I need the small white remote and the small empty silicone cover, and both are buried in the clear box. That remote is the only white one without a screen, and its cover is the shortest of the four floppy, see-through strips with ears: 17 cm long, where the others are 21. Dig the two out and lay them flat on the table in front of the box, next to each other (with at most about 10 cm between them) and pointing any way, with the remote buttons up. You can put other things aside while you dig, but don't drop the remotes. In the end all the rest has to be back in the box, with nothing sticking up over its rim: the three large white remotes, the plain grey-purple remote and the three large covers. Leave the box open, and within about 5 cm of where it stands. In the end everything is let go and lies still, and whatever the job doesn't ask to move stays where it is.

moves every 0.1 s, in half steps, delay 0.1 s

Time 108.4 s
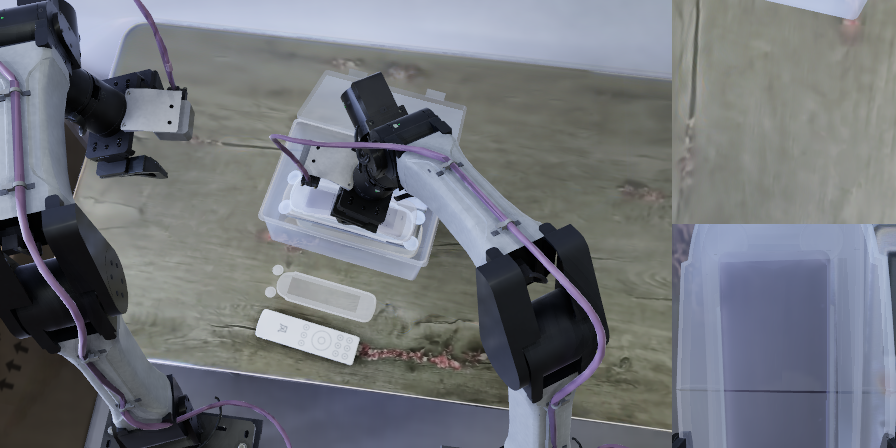C569 R505718340471595509529500596060 L446687348544590506496509400079

R501512496
hold
hold
hold
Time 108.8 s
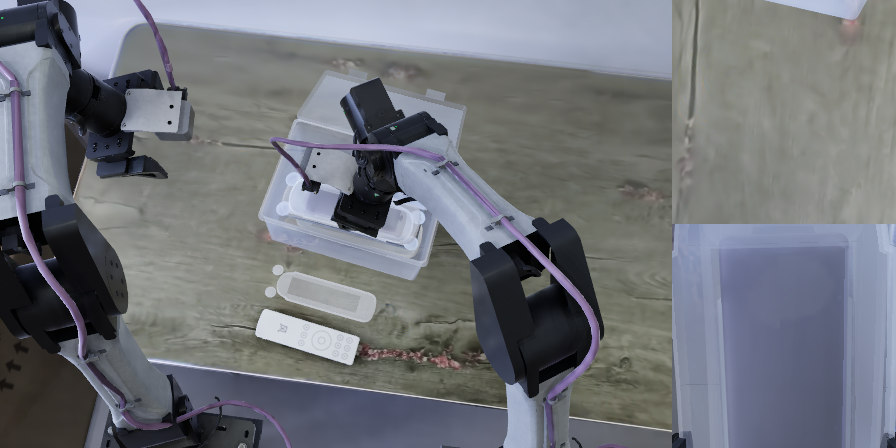C569 R506720339471596508529501596060 L446687348544590506496509400079

R500500500500500500516
R500500500500500500516
R502500500500500500512
hold
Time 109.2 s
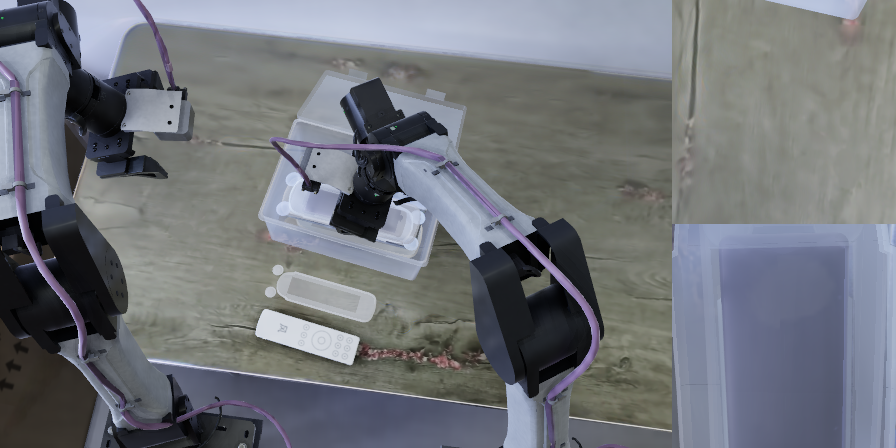C569 R506720339471596508529501596074 L446687348544590506496509400079

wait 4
R500474500
R500450500
R508404498
R514366497
R551362478505506503506
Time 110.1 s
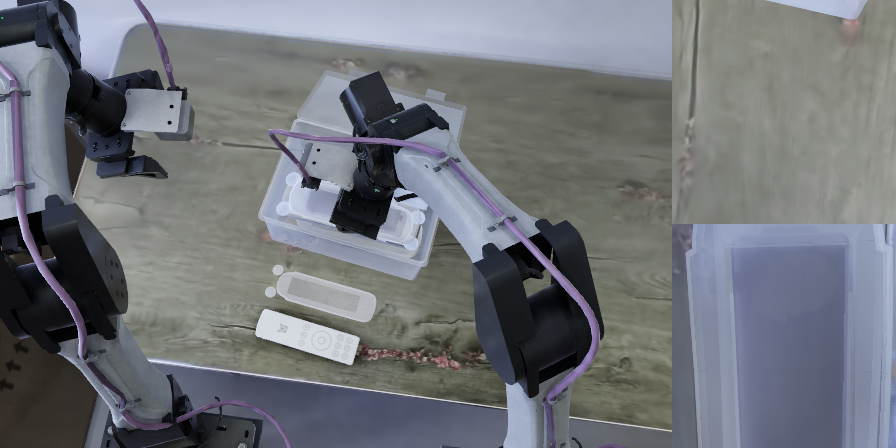C569 R506715339472596506529502596074 L446687348544590506496509400079

R589370454505512507506
R621400429503514507500
R631430421504514509500
R625450420504512511500
